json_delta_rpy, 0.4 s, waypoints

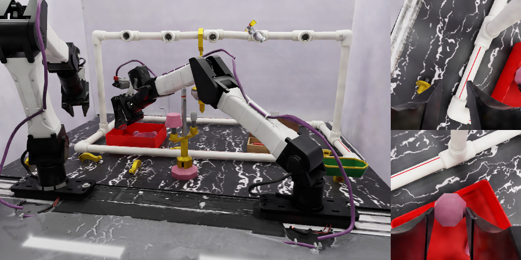R 384 283 70, 37 79 -48, 91 -42 0, 45. L 330 414 121, 67 27 -69, 39 -92 2, 37. Camera -589 -155 383, 94 15 -31, 16 -99 0

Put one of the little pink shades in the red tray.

{"right": {"position": {"x": 15.3, "y": -9.6, "z": -30.5}, "rotation": {"roll": -1.0, "pitch": 0.2, "yaw": -4.0}, "grip": 0.65}, "left": {"rotation": {"roll": -0.1, "pitch": 0.5, "yaw": 0.0}}}
